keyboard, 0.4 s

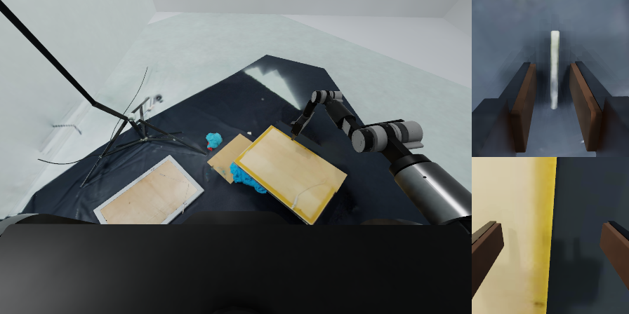R 375 796 623, 0 100 0, 64 0 77, 58. L -736 912 -35, 1 100 0, 95 -1 30, 19. Base. Camera 929, 0 86 51, 100 0 0

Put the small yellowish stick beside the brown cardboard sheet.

R> x1 L> f2 w1 x1
